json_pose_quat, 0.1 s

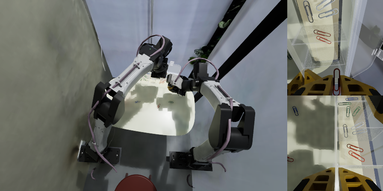R 367 -111 93, 24 70 -68, 97 -15 18, 2. L 419 -68 145, 22 -35 -91, 95 -14 28, 7. Camera 8 16 817, 38 2 -92, 7 -100 1
{"right": {"position": [0.367, -0.111, 0.093], "rotation": [0.190, -0.672, -0.622, -0.354], "gripper": 0.002}, "left": {"position": [0.419, -0.068, 0.145], "rotation": [0.209, 0.756, 0.620, -0.026], "gripper": 0.007}}

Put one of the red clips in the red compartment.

{"right": {"gripper": 0.000}, "left": {"position": [0.415, -0.071, 0.106], "rotation": [0.167, 0.759, 0.628, -0.039], "gripper": 0.003}}
